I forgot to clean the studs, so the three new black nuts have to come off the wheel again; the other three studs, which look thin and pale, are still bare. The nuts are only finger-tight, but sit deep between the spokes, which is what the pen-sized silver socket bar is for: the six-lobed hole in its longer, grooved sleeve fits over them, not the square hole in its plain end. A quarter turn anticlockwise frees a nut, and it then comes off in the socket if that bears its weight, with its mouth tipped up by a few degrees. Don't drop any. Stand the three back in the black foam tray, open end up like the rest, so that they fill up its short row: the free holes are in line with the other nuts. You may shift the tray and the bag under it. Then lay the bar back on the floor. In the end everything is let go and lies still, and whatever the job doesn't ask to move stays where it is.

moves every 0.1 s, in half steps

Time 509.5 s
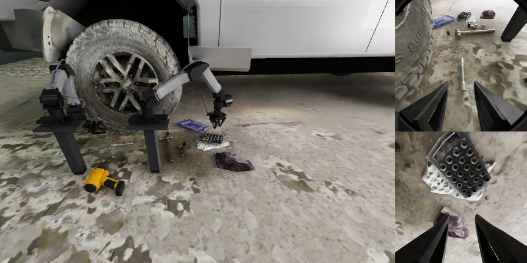C531 R536659529502600500580499561043 L339666527585550513515501401045

R496504494
R498504496
hold
hold
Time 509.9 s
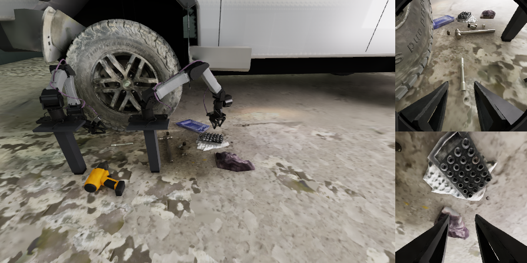C531 R535659529501600500579499561043 L339666527585550513515501401045

hold
hold
hold
hold
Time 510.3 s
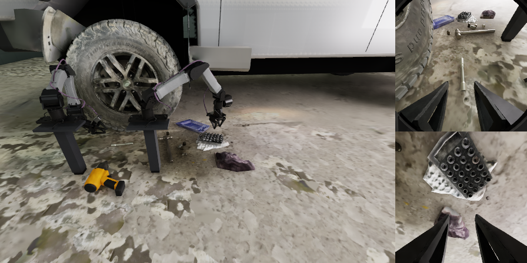C531 R535659529501600500579499561043 L339666527585550513515501401045

hold
hold
hold
hold
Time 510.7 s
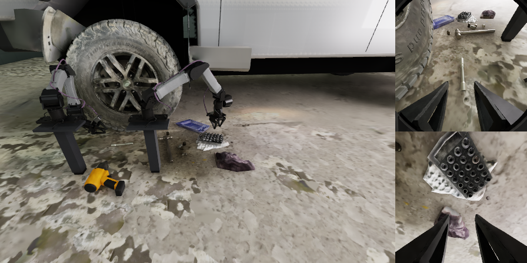C531 R535659529501600500579499561043 L339666527585550513515501401045

hold
hold
hold
hold
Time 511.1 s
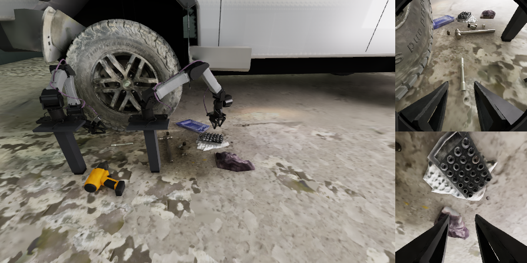C531 R535659529501600500579499561043 L339666527585550513515501401045

done
